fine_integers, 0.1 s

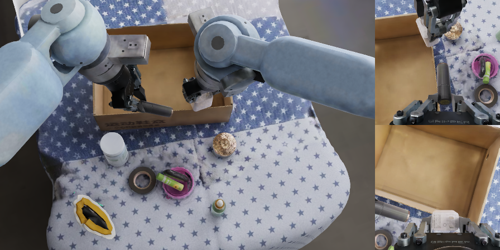R 550 -97 166, 16 7 -98, 19 -98 -4, 40. L 549 21 177, -7 -26 -96, -96 27 -1, 22. Camera 171 5 1118, 32 -6 -94, -19 -98 0
54977,-9733,16630,-30634,-2885,-2548,4025,54906,2100,17657,17622,-23302,2449,2150

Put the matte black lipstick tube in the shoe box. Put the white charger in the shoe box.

60334,-10922,15972,-30238,-6576,-2680,2852,60992,2887,16055,18790,-22100,2862,892
